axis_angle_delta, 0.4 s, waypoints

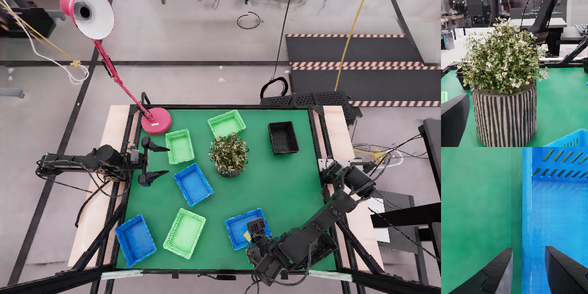R -267 -105 58, 9 39 -92, 92 33 22, 20. L 8 219 197, 6 -100 0, -100 -6 -4, 79. Camera -251 7 922, 40 2 -92, 1 -100 -1

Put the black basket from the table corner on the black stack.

right position: 0.6 -3.4 3.4; rotation: -0.47 0.82 0.32 2.9; gripper: 3.1
